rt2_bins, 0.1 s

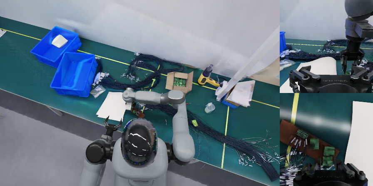R 446 95 33, 12 0 -99, 11 99 2, 31. L 306 208 168, 95 -18 -24, -18 -98 1, 102. Camera -119 -12 1398, 46 2 -89, 3 -100 -1

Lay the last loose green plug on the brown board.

0 128 128 140 128 128 128 178 128 128 128 128 128 128 0
